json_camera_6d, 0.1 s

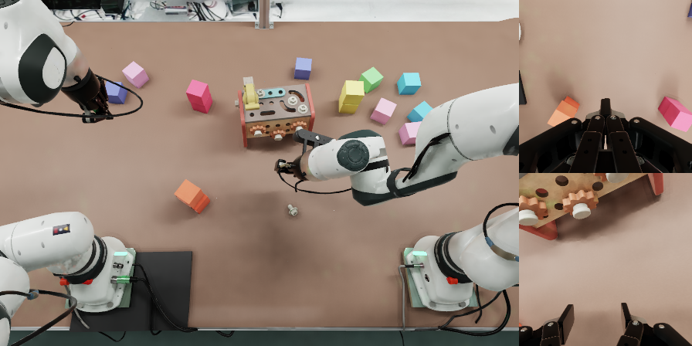R 89 -3 988, -32 10 94, 93 23 30, 56. L -393 -149 801, 0 35 94, -1 -94 35, 1. Camera 1040, 0 -35 -94
{"right": {"position": [0.089, -0.003, 0.988], "rotation": [0.185, -0.969, 0.163, 0.928, 0.227, 0.295], "gripper": 0.056}, "left": {"position": [-0.393, -0.149, 0.801], "rotation": [-1.000, 0.013, -0.004, -0.014, -0.937, 0.348], "gripper": 0.001}}

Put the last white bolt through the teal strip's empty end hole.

{"right": {"position": [0.109, 0.043, 0.978], "rotation": [0.012, -0.999, 0.035, 0.956, 0.022, 0.293], "gripper": 0.056}, "left": {"position": [-0.393, -0.149, 0.801], "rotation": [-1.000, 0.013, -0.003, -0.014, -0.937, 0.349], "gripper": 0.000}}
